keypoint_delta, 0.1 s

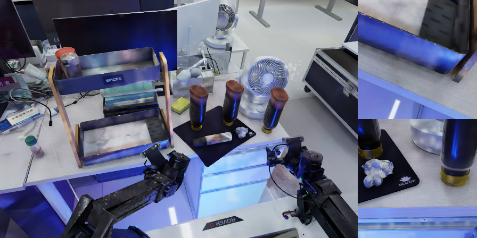R 399 764 638, -21 26 94, 98 3 21, 88. L -70 749 559, -28 49 83, 83 -30 46, 65. Camera 867, 0 69 73, 100 0 0

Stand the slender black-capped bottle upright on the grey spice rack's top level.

L528489525480513493508527478
